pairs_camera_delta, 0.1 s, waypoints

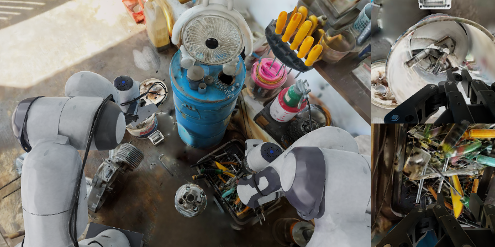R 258 206 1060, -2 34 94, -73 64 -24, 39. L -247 -48 1172, -7 28 96, -78 59 -23, 16. Camera 1286, -1 -37 -93

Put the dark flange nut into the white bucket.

R: position x=+0 y=+0 z=+1 rotation rx=+0.1 ry=-0.2 rz=+0.0 grip=-1 | L: position x=-2 y=-9 z=+40 rotation rx=+0.2 ry=+0.4 rz=-1.6 grip=-16
